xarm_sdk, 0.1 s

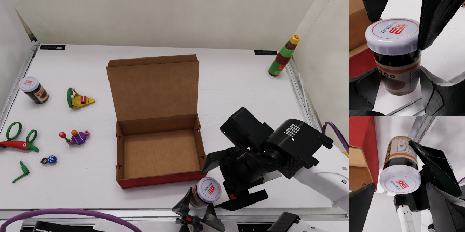R 116 -117 155, -8 23 -97, -95 -30 0, 81. L 104 -93 88, 90 -43 -1, -43 -89 -19, 60. Camera -1 5 702, 51 -4 -86, -2 -100 4
right.set_servo_cartesian([116.0, -116.9, 155.0, 179.9, 14.2, -72.3])
right.set_gripper_position(782)
left.set_servo_cartesian([103.8, -92.5, 88.3, -91.6, -79.3, -114.0])
left.set_gripper_position(573)

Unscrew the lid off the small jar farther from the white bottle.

right.set_servo_cartesian([114.7, -116.8, 147.3, 180.3, 14.4, -72.4])
right.set_gripper_position(785)
left.set_servo_cartesian([103.8, -92.5, 88.2, -91.7, -79.3, -114.0])
left.set_gripper_position(175)
